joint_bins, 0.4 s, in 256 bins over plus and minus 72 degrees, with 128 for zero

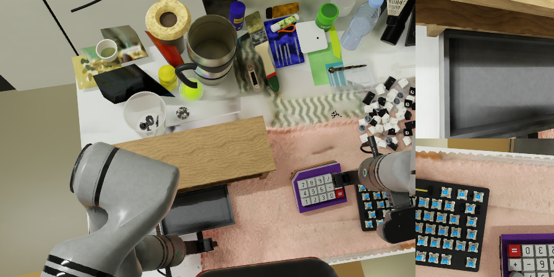R joints 45 54 -148 -124 64 63 -111, 256 -251 119, 16 2 -99, -11 99 0, 18. L joints 75 110 48 110 39 -44 -244, 166 39 15, 2 -42 -91, 5 -90 42, 0. Camera 126 36 989, 27 -4 -96, -14 -99 0

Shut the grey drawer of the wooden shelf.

137 120 135 134 149 129 117 72 135 113 125 109 158 150 108 0
